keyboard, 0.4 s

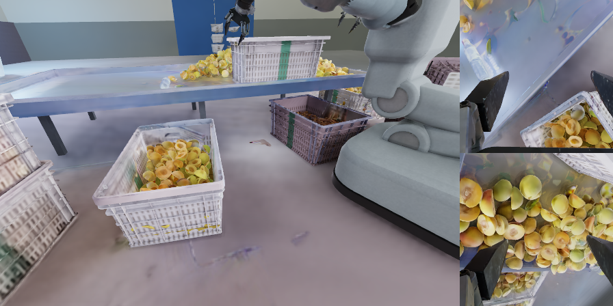R 663 -18 1360, -14 84 52, -66 -47 59, 76. L 11 13 1046, -29 78 55, 74 55 -39, 76. Camera 662, -1 51 86, 100 2 0

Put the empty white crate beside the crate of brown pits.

R> a10 r8 s7 i2 q5 l4 x1 L> d3 r26 w37 i2 q4 l4 x1
